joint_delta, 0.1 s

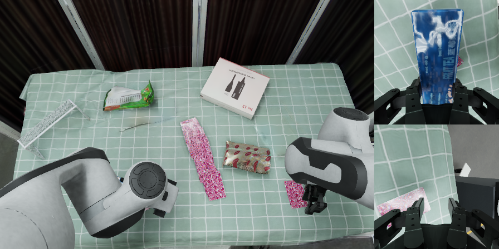R joints -8 11 -5 -146 -8 128 45, 317 -346 58, -48 -2 -88, -88 11 47, 40. L joints -5 -5 -14 -166 35 156 9, 314 159 70, 6 24 -97, -96 28 1, 41. Camera 199 -3 878, 39 3 -92, 6 -100 -1

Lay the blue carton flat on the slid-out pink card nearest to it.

R500500500500500500500501 L518525499495564523448460
